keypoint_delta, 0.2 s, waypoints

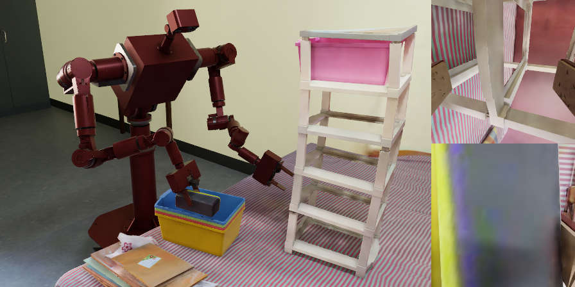R -85 749 1403, 38 91 -16, -52 7 -85, 54. L 309 744 1562, 79 39 -47, 33 -92 -20, 74. Camera 1000, 0 34 94, 100 0 0

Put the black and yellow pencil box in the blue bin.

R503499510486503483512500523 L500500500501496499498504500
